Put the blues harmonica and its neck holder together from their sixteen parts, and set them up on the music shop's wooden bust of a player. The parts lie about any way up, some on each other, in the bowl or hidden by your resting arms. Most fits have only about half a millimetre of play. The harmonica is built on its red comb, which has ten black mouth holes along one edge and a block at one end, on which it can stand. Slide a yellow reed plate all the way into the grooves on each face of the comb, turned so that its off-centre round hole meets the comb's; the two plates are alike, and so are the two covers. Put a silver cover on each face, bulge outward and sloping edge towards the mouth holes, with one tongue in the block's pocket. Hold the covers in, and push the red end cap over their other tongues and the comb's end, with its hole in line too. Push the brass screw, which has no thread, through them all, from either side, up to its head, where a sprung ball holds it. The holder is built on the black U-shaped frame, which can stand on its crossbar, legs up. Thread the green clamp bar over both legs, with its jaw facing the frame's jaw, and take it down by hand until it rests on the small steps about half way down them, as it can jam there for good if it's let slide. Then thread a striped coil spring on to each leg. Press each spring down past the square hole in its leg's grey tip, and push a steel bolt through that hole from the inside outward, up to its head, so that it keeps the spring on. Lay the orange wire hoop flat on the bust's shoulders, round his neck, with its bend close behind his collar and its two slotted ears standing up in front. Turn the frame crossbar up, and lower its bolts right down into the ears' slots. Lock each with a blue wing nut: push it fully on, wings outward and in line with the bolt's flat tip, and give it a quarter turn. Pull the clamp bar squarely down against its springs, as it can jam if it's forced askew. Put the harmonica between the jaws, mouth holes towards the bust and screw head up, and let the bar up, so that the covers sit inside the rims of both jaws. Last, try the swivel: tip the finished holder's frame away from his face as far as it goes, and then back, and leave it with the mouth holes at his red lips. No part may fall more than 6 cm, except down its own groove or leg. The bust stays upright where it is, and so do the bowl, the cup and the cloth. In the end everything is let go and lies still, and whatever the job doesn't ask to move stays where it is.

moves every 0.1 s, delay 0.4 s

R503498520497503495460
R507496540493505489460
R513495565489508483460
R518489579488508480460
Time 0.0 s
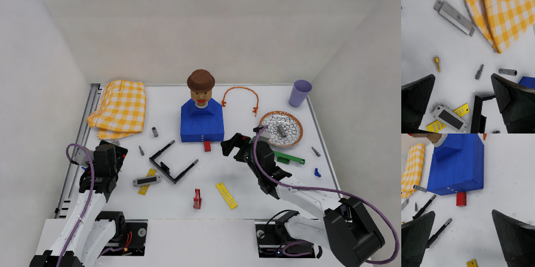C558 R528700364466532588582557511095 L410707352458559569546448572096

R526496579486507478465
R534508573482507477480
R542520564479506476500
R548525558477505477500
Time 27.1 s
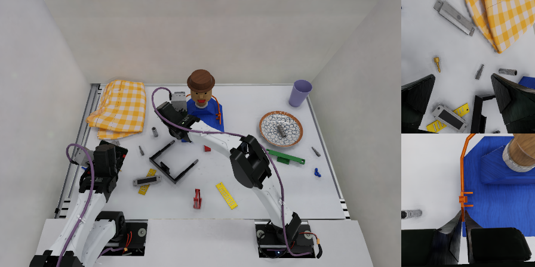C558 R474705396495558581600502505004 L410707352458559569546448572096

R505496499498503499496
R504495500
R505495500
R505498500
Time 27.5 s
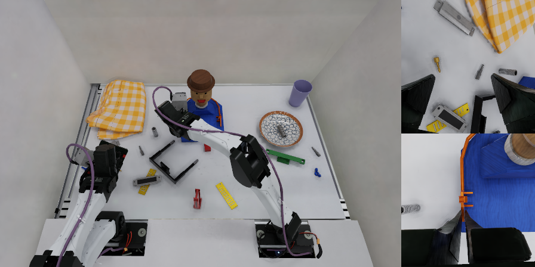C558 R475707395495563577600502505004 L410707352458559569546448572096

R504501500
R503501501
hold
R500499501
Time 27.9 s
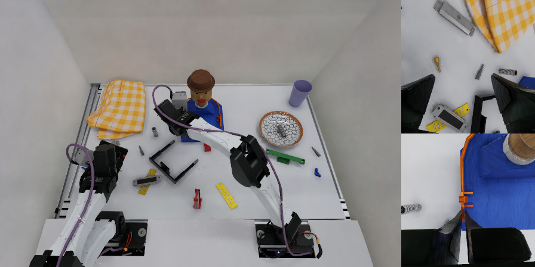C558 R475706394496564577600502504004 L410707352458559569546448572096

R500498501
R500498502
R500498501
R500498501
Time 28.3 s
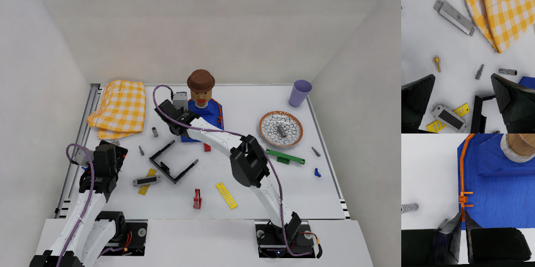C558 R476706394497565576600501503004 L410707352458559569546448572096

R500498501
R500498501
hold
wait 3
R498501497
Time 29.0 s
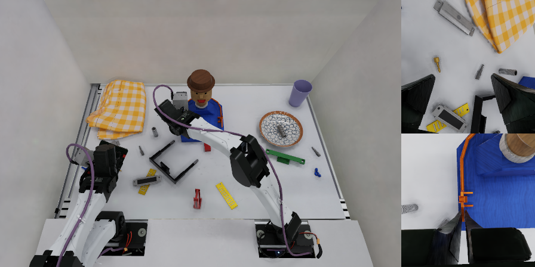C558 R476706394498565576600501502004 L410707352458559569546448572096

R498503495501499501496
R498503494
R500506492
R501505490499499501496
R500501490
R500499489
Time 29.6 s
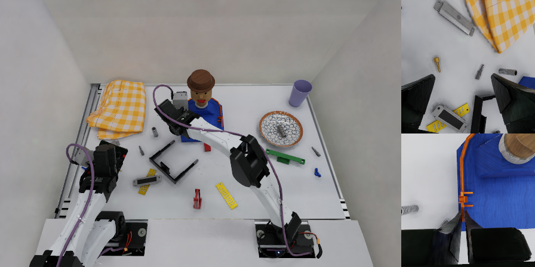C558 R476706395498564577600501502004 L410707352458559569546448572096

R499498487
R500497487
R500498487
R499498487
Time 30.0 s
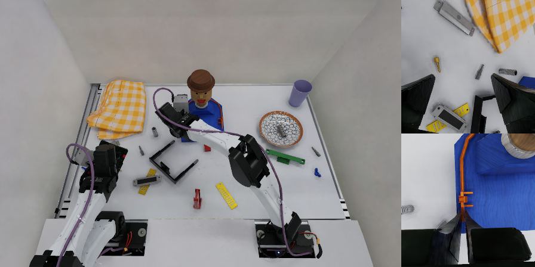C558 R477710394499564576600500502004 L410707352458559569546448572096

R499498487
R499498487498498501496
R499498487498498501496
R499498488498498501496
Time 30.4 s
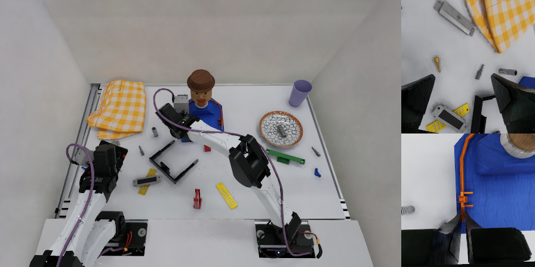C558 R477710394498563577600501501004 L410707352458559569546448572096

R498498492
R499498496
R499498498
R499498499
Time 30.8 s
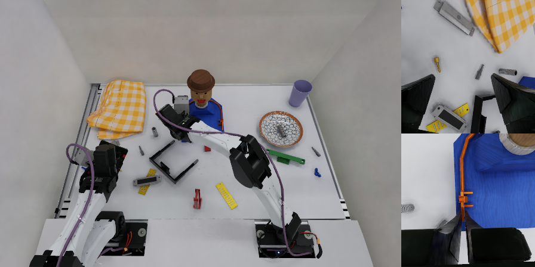C558 R477710393498563577600501501004 L410707352458559569546448572096

R499498499
hold
hold
hold
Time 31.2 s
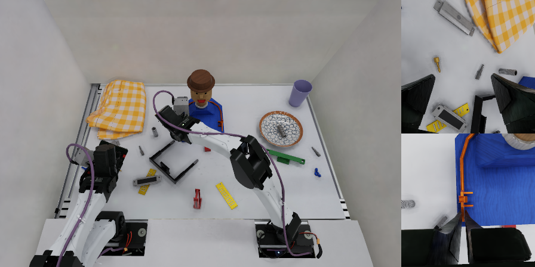C558 R477710391497564577600502502004 L410707352458559569546448572096

hold
hold
hold
hold
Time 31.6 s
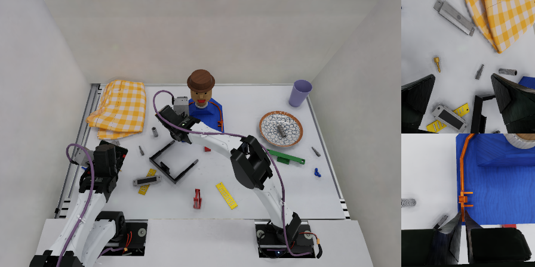C558 R476709391497565576600502503004 L410707352458559569546448572096

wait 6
R500500501
R500501501
R500502500
R500504500
R500504500
R500504500
R500504500
R500504500
R500504500
R500504500
R500504500
R500504500
R500504500
R500503500
R500503500
R500502500
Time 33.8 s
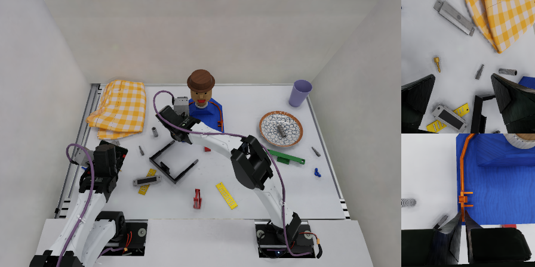C558 R476710391496564577600502503004 L410707352458559569546448572096

R500502500
R500503500
R500502500
R500502500
R500502500
R500502500
R500502500
R500502500
R500502500
R500502500
R500502500
R500502500
hold
R500502500500500500528
R500502500500500500528
R500502500500500500524
R501502500
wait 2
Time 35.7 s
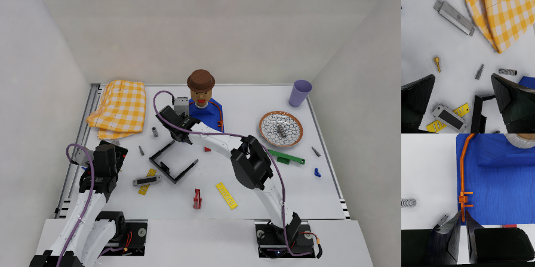C558 R476710391496564577600503503018 L410707352458559569546448572096

hold
hold
hold
hold
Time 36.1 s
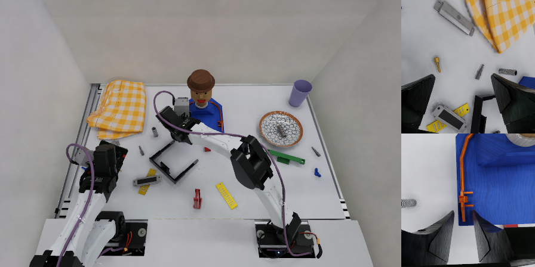C558 R476710391496564577600504502030 L410707352458559569546448572096

hold
R501487500
R501474500
R500473489491501504500
R497473480483502510500
R496495456466507518500
R499521434452511522500
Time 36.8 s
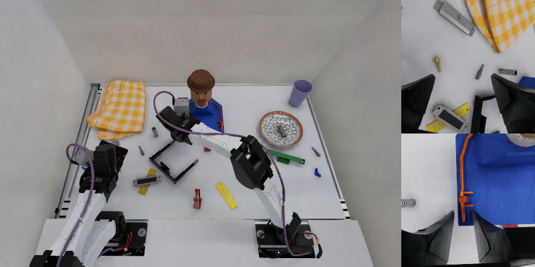C558 R477710391496564576600503502030 L410707352458559569546448572096

R503536415441518522500
R506537407435524520500
R508530404433531516500
R507521404432534513500
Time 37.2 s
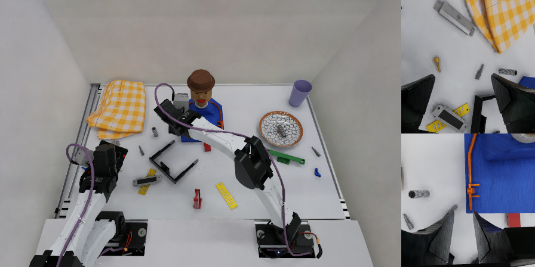C558 R473704385489574567599514501030 L410707352458559569546448572096

R507510414437536508500
R506501424441535504500
R503490449458527502500
R501484469473518501500
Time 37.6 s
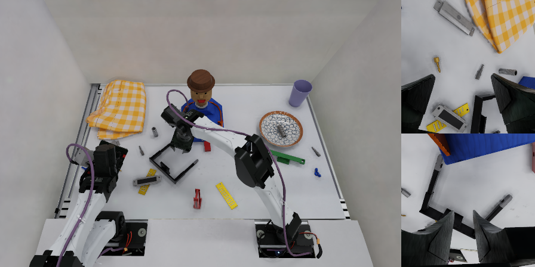C558 R474716362481596521592525471030 L410707352458559569546448572096

R501484483485511501500
R503486489490507500500
R504488491493505499500
R505487493494504499500
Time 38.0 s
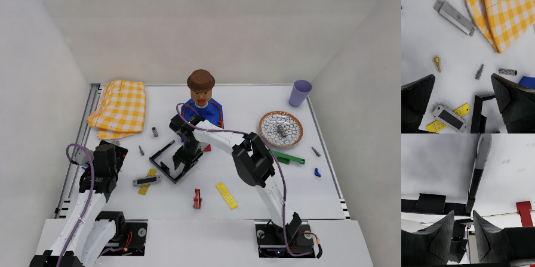C558 R475722343476595481578507438030 L410707352458559569546448572096

R505488495496503499500
R504489497
R502490499
R500494499
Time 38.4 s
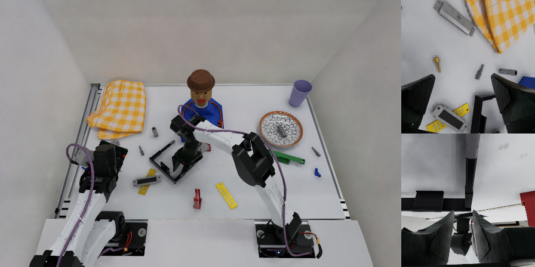C558 R474721341474593475575503434030 L410707352458559569546448572096

hold
hold
R498501501
R498501502
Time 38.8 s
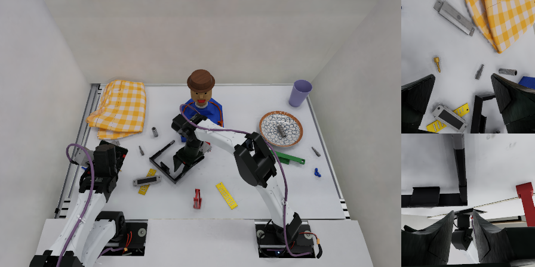C558 R475718340474593473573500432030 L410707352458559569546448572096

R499501502
R499501502
R499501502
R498501501
R499501502
R499501502
R499501502
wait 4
R499507499500499500509
R498511497500498500509
R498514497500498500506
R499516496
R500519495
R501522493
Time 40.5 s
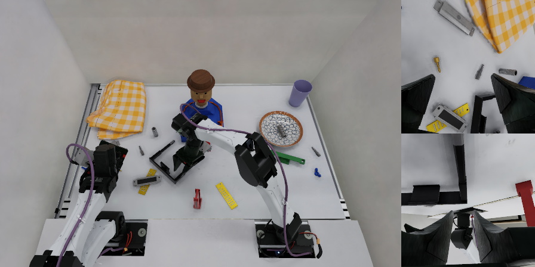C558 R475717340474593473573501432036 L410707352458559569546448572096

R502524491498499498500
R503526490498499497500
R503526490497499497500
R501524491498499497500
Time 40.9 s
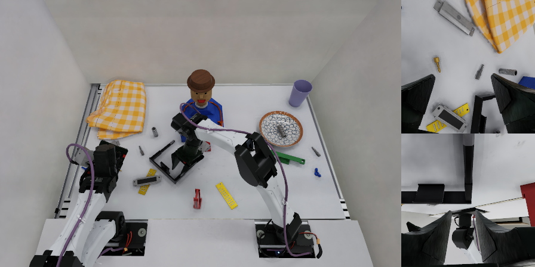C558 R474717341471593475573504432039 L410707352458559569546448572096

R500524490498499497500
R501526489497499497500
R502528488497499496500
R502529488497499496500
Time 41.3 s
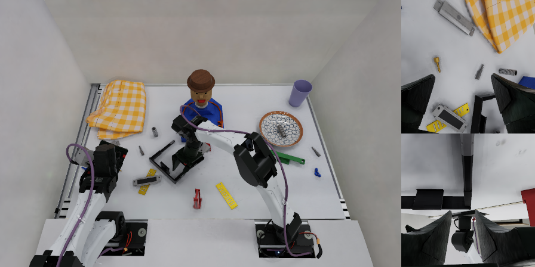C558 R474720341471593476573505432039 L410707352458559569546448572096

R503526489497499496500
R503522489497499496500
R503520490497499496500
R504519489496499496500
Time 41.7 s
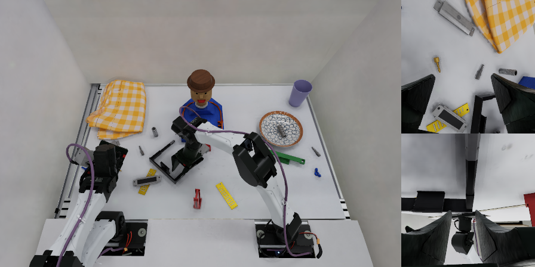C558 R473722341470592476573506432039 L410707352458559569546448572096

R504519489496499496500
R504518489497499496500
R504516490497499496500
R502510493498500497500
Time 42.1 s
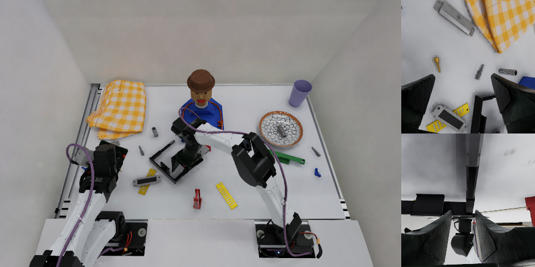C558 R473723341470592476573506432039 L410707352458559569546448572096

R501503498
hold
hold
R501498502
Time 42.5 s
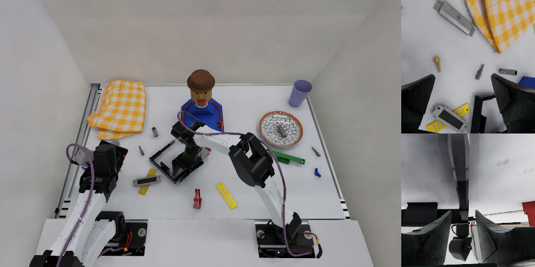C558 R473728338473593473574502433039 L410707352458559569546448572096

R500498502
R500498501
R500498501
R500498501
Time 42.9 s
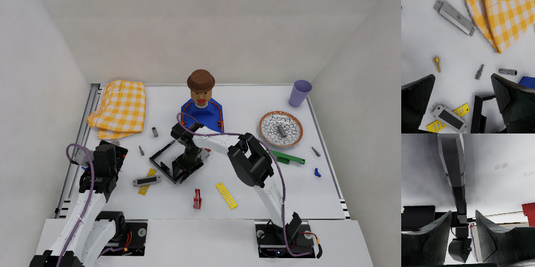C558 R474729338474593473574501433039 L410707352458559569546448572096

R500498501
R500498501
R500498501
R500498501
R500498501
R500498501
R500498501
R500498501
R500498501
R500498501500500501461
R500498501500500501461
R500498501500500501475
R499498500500499501488
R499498500500499500488
R499498500500499500488
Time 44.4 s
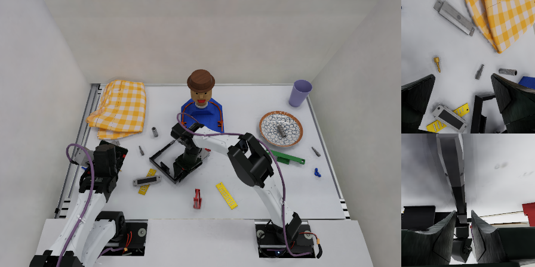C558 R474729338474593473574501433018 L410707352458559569546448572096

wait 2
R499498501
R499498501
R499498501
R499498501
R498499501
R498499501
R497499501
R498500501
R498500501
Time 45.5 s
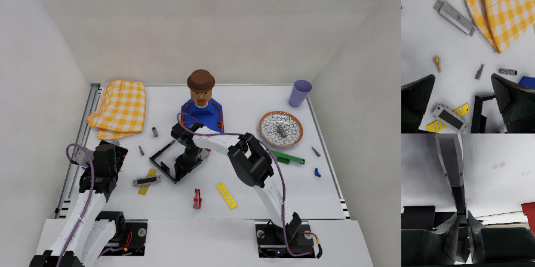C558 R474728338475593473574500433012 L410707352458559569546448572096

hold
hold
R498501500
R498501499
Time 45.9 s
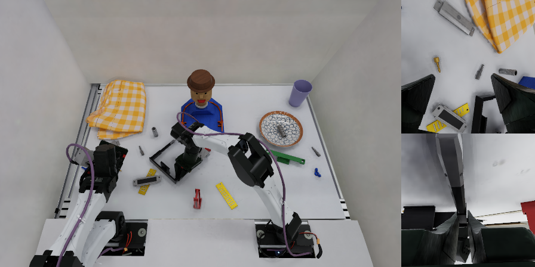C558 R474728338475593473574500433012 L410707352458559569546448572096

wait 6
R500496500
R500490500
R500484499
R500479498
R502477497
R504475496
R504474496
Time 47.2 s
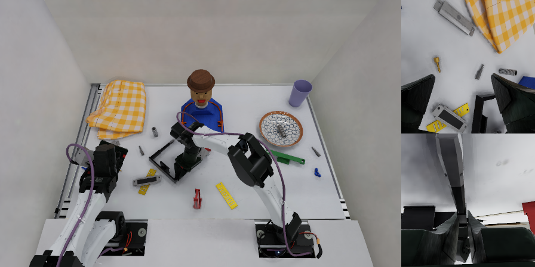C558 R473727338474593473574501433012 L410707352458559569546448572096

R504472496
R504475496
R504479496
R505483496
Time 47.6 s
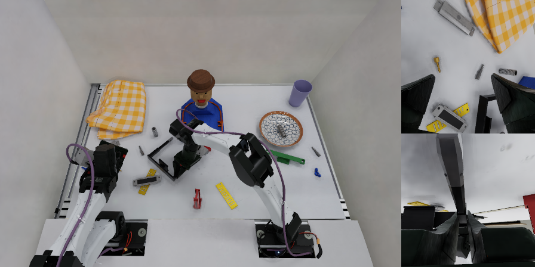C558 R473724339474593473574501433012 L410707352458559569546448572096

R504484496
R503484497
R502484498
R501485499
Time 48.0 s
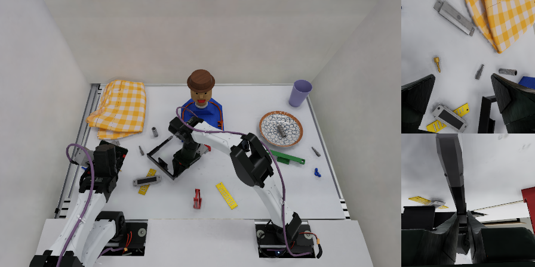C558 R473721339475593473574501433012 L410707352458559569546448572096

R499488500
R499494500
hold
R500504501
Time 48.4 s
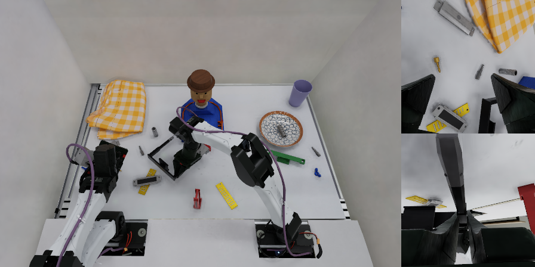C558 R474720338476593472574499433012 L410707352458559569546448572096

R500504500
R500504500
R499504500
R500504500
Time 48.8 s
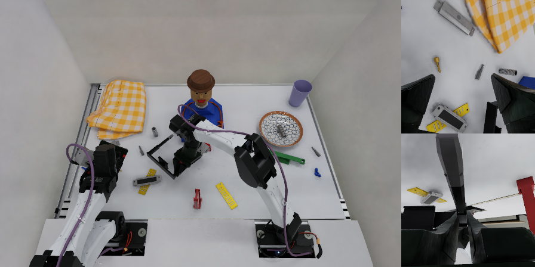C558 R474716338474593473574501433012 L410707352458559569546448572096

R500504501
R500504501
R500504500
R500504500
R500504500
R500504500
R500504500
R500504500
R500504500
R501504500
R503504503506497500490
R504505506512493501490
R507505509519490501490
R509501512524487501490
R508492515529485503490
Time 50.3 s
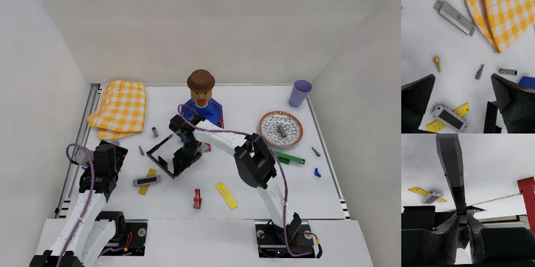C558 R473716338474593473574502433012 L410707352458559569546448572096

R504483518532483504490
R503480520533483504490
R504482522533484503490
R506484523533485501490
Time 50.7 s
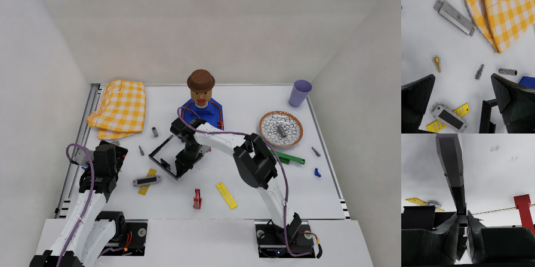C558 R476722340477595481578507438012 L410707352458559569546448572096

R507485524533486500490
R506481525534486500490
R505478527535487500490
R506474528536488500490
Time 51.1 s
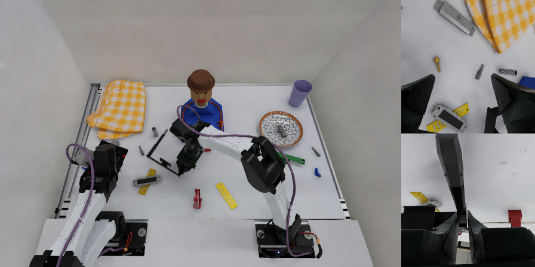C558 R478720343476597501586522453012 L410707352458559569546448572096

R506471530536489499490
R507469531537491498490
R508467532537492498490
R510466531537494497490
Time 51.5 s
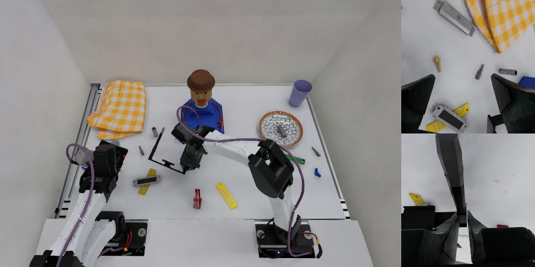C558 R482719347477595520591528471012 L410707352458559569546448572096

R512463531538495497490
R514459531538497496490
R516457530539498496490
R519454529539501496490
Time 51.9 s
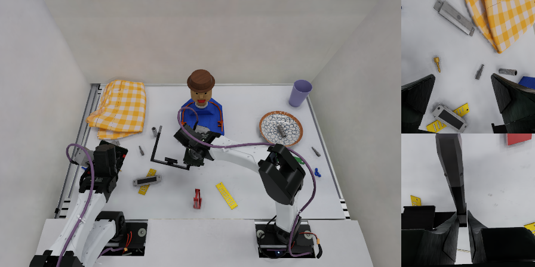C558 R485716351477588540595530489012 L410707352458559569546448572096

R521453528539502496490
R526453525538505495490
R529454524538507495490
R532465521537510495490
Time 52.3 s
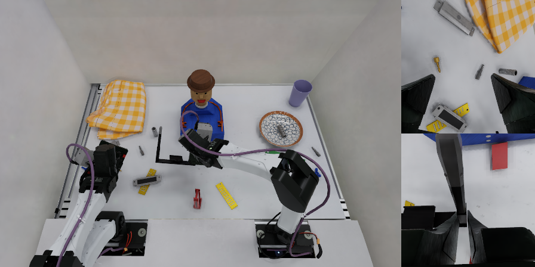C558 R491711355478577560597524504012 L410707352458559569546448572096

R534476519537511495490
R530492516532512497490
R525501514528512499490
R517499513524512503490
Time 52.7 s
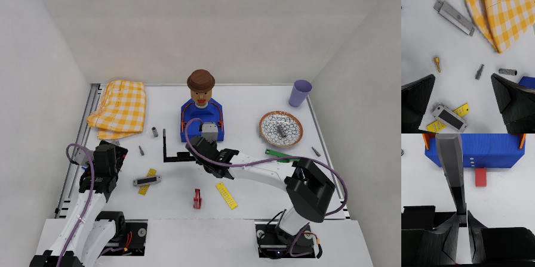C558 R499706358483561578598514512012 L410707352458559569546448572096

R512498512521511505490
R510498510517510505490
R510496507515509505490
R511495506514509505490
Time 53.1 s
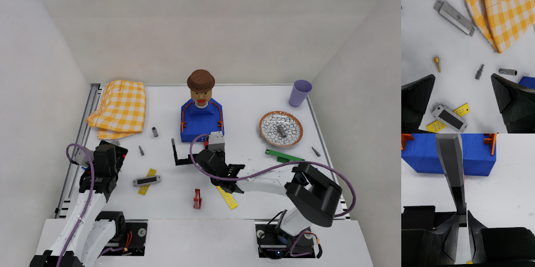C558 R509711359490545589599500511012 L410707352458559569546448572096

R512496504513509505490
R513498502512509505490
R513499501511508504490
R510495502510508504490
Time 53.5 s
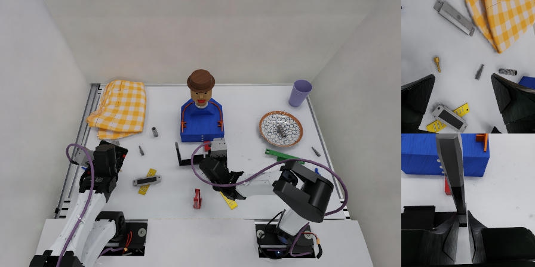C558 R512716360493537593600499508012 L410707352458559569546448572096

R507494503509508505490
R505493504508507505490
R506496503508507505490
R507496502507507504490
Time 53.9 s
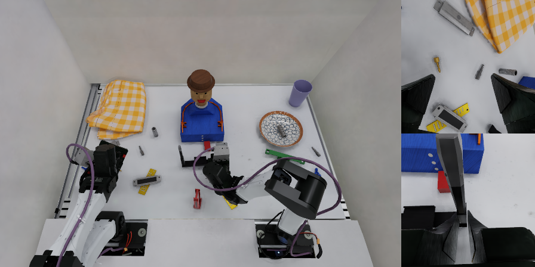C558 R515721359495533594600498506012 L410707352458559569546448572096

R507497503507507504490
R507496503507507504490
R509499503506507503490
R510498503506507502490
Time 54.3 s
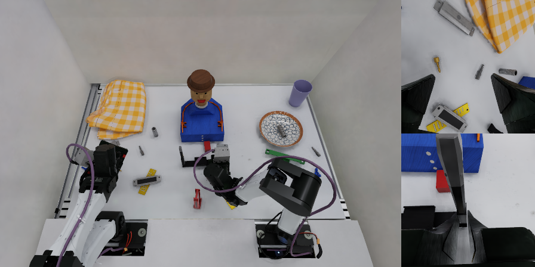C558 R515722359495532595600499506012 L410707352458559569546448572096

R510497502505507501490
R511497502505507501490
R511497501504507501490
R511496501504507501490
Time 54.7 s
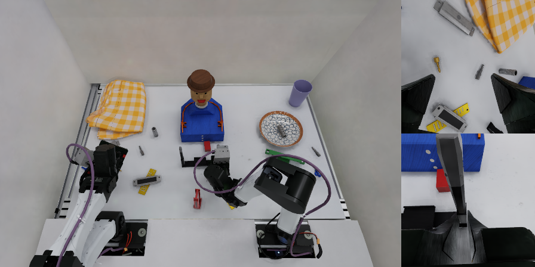C558 R514724360494530595600501506012 L410707352458559569546448572096

R511496501504507501490
R510497501504507501490
R508497501503505501490
R505497501503504501490
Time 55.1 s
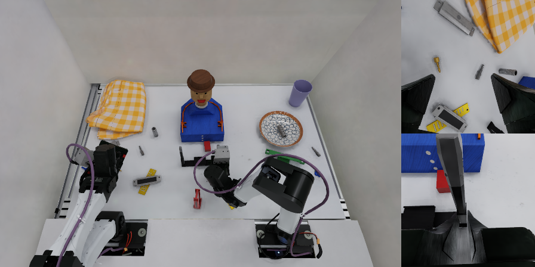C558 R514724360495529596600501505012 L410707352458559569546448572096

R502496500
R499497500
R497497500
R497498500
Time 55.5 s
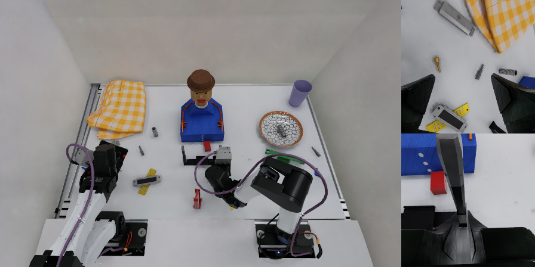C558 R517724360499527596600501501012 L410707352458559569546448572096

R497499501
R498499501
R498499500
R498500500
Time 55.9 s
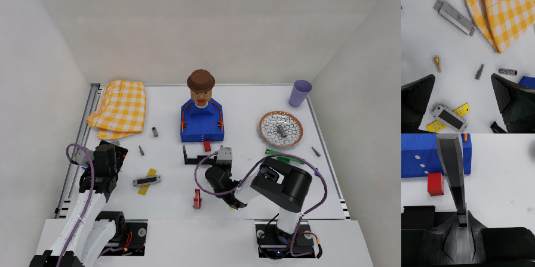C558 R517723360501525597600501498012 L410707352458559569546448572096

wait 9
R498501500
R498503500
R498504500
R499505500
R500500500
hold
hold
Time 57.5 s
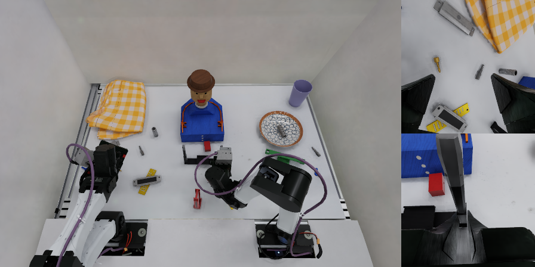C558 R517723360501525597600501499012 L410707352458559569546448572096

hold
R501500500500500500528
R501500500500500500528
R501500500500500499525
